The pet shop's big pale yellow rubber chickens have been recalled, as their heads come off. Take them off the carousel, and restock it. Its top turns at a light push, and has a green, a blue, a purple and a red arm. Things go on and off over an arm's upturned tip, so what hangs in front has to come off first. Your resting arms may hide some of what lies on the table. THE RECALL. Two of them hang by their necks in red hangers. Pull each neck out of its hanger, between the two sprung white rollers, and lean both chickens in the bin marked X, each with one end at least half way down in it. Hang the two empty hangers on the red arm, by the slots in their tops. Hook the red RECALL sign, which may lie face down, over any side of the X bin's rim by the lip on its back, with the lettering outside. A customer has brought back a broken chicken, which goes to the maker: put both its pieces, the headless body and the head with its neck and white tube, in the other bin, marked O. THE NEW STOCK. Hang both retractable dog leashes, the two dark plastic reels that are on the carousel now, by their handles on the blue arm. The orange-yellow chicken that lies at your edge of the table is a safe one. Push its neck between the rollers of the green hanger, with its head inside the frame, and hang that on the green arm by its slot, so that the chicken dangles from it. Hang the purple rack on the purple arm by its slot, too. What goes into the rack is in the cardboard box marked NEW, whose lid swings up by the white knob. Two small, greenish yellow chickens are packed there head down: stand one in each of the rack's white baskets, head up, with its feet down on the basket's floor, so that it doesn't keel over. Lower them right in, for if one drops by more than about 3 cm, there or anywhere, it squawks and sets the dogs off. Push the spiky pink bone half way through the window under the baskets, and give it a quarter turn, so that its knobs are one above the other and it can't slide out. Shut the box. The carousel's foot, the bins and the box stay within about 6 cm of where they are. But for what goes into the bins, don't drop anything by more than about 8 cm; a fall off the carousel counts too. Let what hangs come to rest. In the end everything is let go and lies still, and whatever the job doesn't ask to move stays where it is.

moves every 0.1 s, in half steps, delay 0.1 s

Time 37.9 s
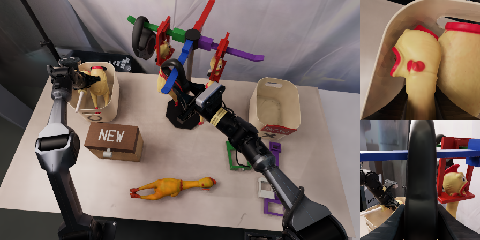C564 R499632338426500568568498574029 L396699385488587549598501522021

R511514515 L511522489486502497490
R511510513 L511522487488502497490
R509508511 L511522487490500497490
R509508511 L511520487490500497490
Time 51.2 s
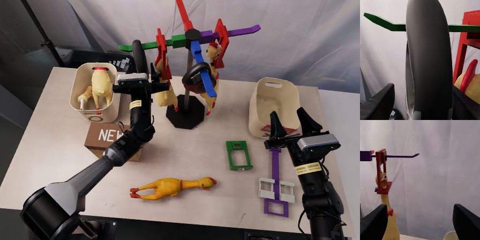C564 R571626314484495599599497516068 L469634357492500600600500508058

L500500500500500500460
L500500500500500500460
L500500500500500500465
L500500500500500500465
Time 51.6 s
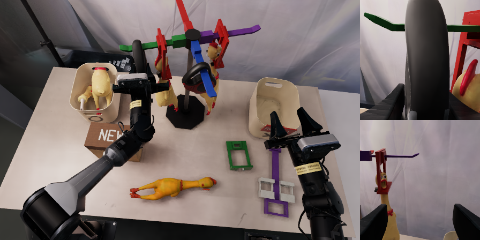C564 R571626314484495599599497516068 L469634357492500600600500508036

L500500500500500500465
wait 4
L490492497
L482484495
L463480491
L445476484
L426474480
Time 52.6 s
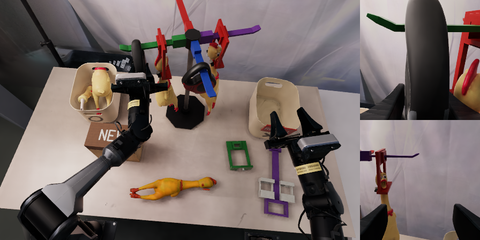C564 R571626314484495599599497516068 L466634356493501600600500507036

L420472478
L414472477
L406478476
L432482481
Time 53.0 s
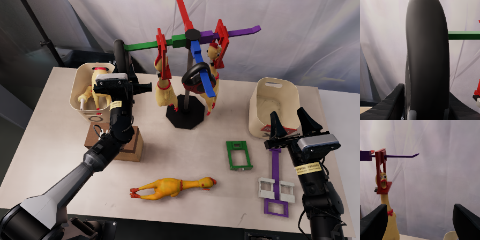C564 R571626314484495599599497516068 L453632354492502600600501508036

L457492459506506500490
L473506438506512500490
L478512432504516500490
L484514427506516498490
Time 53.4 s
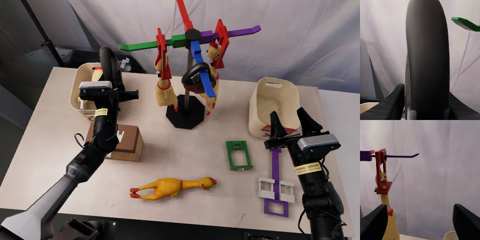C564 R571626314484495599599497516068 L448635346498502600600501502036

L492516422506518498490
L495518416506518498490
L497508440506512498490
L505504441506516498490
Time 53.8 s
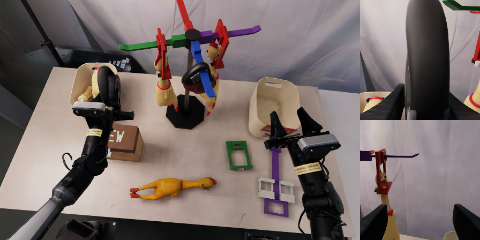C564 R571626314484495599599497516068 L447640334508503600600501492036

L515504435508520497490
L524510422506526498490
L515502443506518498490
L530498445506522498490
